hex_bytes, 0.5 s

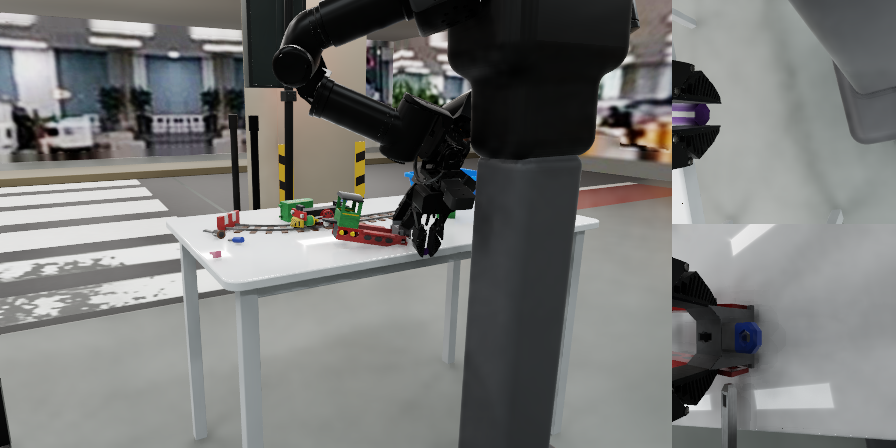R 172 295 1244, -51 85 -13, 25 0 -97, 48. L 206 320 1089, -6 97 25, -97 0 -23, 18. Camera 344, 0 23 97, 100 0 0

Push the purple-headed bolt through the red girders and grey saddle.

7D38107B27FD805801F8E800800800800800800FFF
